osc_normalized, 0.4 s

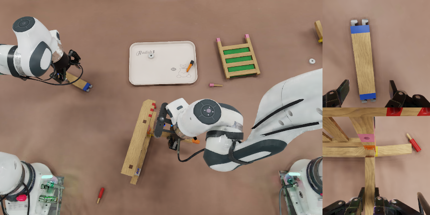R 158 -12 80, 7 25 -97, 97 -24 0, 16. L 441 405 64, 3 -8 -100, 83 -55 8, 68. Camera -82 7 1034, 35 2 -94, -1 -100 -2

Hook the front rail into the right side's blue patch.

[0.000, 0.000, 0.000, 0.000, 0.000, 0.000, 1.00, 0.027, 0.062, -0.004, 0.063, 0.016, 0.073, -0.60]
